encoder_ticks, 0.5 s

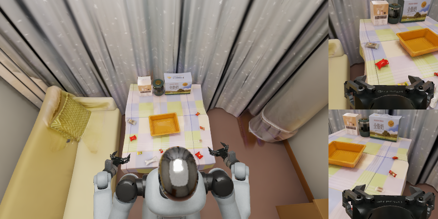R joints -120 72 71 136 19 -33 -38, 308 -337 194, 79 22 -57, 28 -96 2, 102. L joints 129 -71 -74 -135 -28 31 32, 293 340 172, 76 -23 -60, -27 -96 3, 102. Camera -125 44 1415, 53 -2 -85, -5 -100 -1
687,2870,2860,3596,2269,1672,1621,102,3518,1238,1211,514,1725,2404,2407,102

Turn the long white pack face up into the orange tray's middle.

786,2773,2764,3485,2385,1702,1535,51,3536,1400,1291,525,1795,2401,2428,51
